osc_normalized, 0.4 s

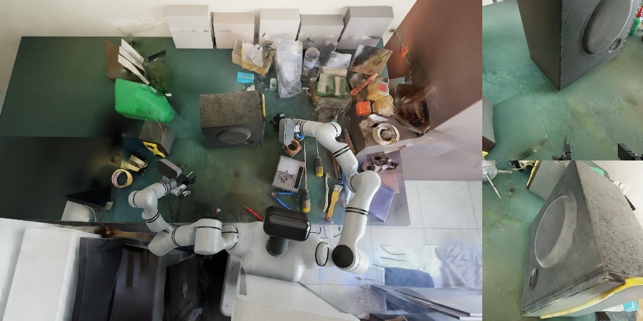R 523 74 224, 34 61 -71, 84 14 52, 0. L 236 408 153, 52 -24 -82, -40 -92 1, 64. Camera -19 109 1403, 28 6 -96, 17 -98 -1

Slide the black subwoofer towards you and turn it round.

[-0.015, 0.085, -0.007, 0.000, 0.000, 0.000, 1.00, 0.000, 0.000, 0.000, 0.000, 0.000, 0.000, -1.00]
